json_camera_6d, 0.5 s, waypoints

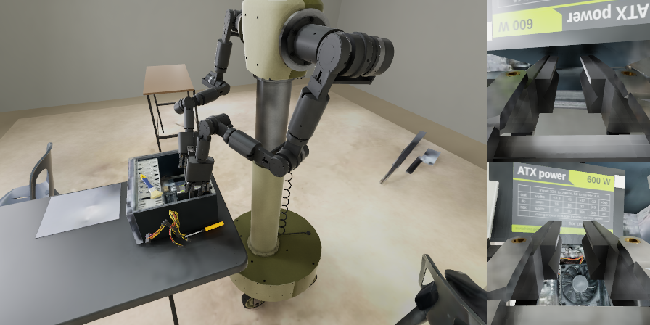R -237 66 1125, 4 99 -9, -93 1 -36, 19. L -201 142 1052, -22 76 61, 94 1 34, 20. Base. Camera 876, 0 -83 -56
{"right": {"position": [-0.237, 0.066, 1.125], "rotation": [0.357, -0.100, -0.929, -0.933, 0.008, -0.359], "gripper": 0.019}, "left": {"position": [-0.201, 0.142, 1.052], "rotation": [-0.253, -0.647, 0.719, 0.942, 0.005, 0.336], "gripper": 0.020}, "base": [0.000, 0.000, 0.000]}

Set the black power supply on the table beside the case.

{"right": {"position": [-0.248, 0.057, 1.148], "rotation": [0.347, -0.110, -0.931, -0.937, -0.005, -0.349], "gripper": 0.020}, "left": {"position": [-0.201, 0.142, 1.052], "rotation": [-0.253, -0.647, 0.720, 0.942, 0.005, 0.336], "gripper": 0.020}, "base": [0.000, 0.000, -0.001]}
